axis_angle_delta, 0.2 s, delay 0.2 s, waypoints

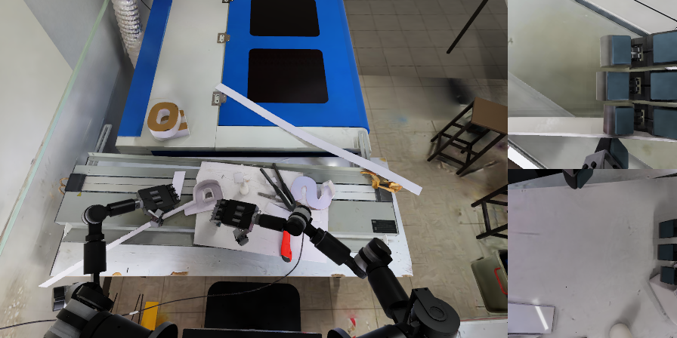R 380 75 62, -10 -29 -95, -82 -52 24, 114, tips -111 -42 144, -160 -171 130, -135 -194 129, -110 -214 121. L 441 416 21, -29 41 -86, 90 -20 -40, 0, tips -114 77 121, -81 76 107, -54 88 105, -34 107 98. Camera 34 2 1273, 47 1 -88, 3 -100 1

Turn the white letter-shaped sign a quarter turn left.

right position: 0.9 -0.2 0.0; rotation: 0.71 0.20 -0.68 0.2; gripper: 11.4; thumb: 0.0 -0.1 0.0; index: 0.0 0.0 0.0; ring: 0.0 0.0 0.0
left rotation: 0.41 -0.28 -0.87 0.3; thumb: 0.0 -0.1 0.1; index: 0.0 0.0 0.0; ring: 0.0 -0.1 -0.1
